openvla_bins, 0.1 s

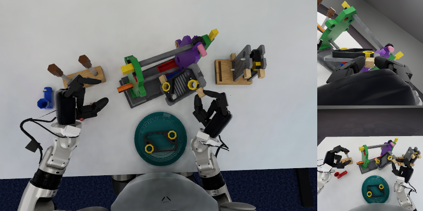R 123 -32 563, -53 -84 13, 66 -51 -55, 17, tips -12 69 124, -12 95 121, -48 41 56. L -150 -38 512, 85 -40 35, -18 -84 -52, 44, tips 11 50 125, 12 103 132, 47 35 55. Camera 692, 1 -20 -98

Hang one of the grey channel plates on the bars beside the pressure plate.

128 128 128 128 128 128 0 128 128 128 128 128 128 128 128 128 127 128 129 126 127 127 136 128 128 128 128 128 128 128 128 128
